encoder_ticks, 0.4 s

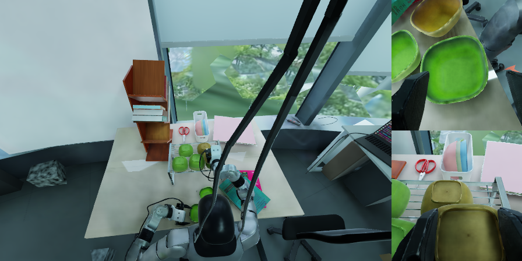R joints -75 -27 19 -2 95 56 -76, 414 -45 253, 93 7 -36, 8 -100 1, 48. L joints 16 62 7 -34 -21 -11 -71, 132 96 89, -2 -84 -54, -92 23 -32, 63. Camera -115 66 1021, 67 -3 -74, -6 -100 -1
1189,1742,2264,2026,3124,2685,1188,48,2229,2756,2132,1661,1810,1922,1243,63

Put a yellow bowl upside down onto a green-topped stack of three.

1190,1738,2257,2028,3118,2677,1177,5,2238,2760,2147,1663,1810,1913,1241,63
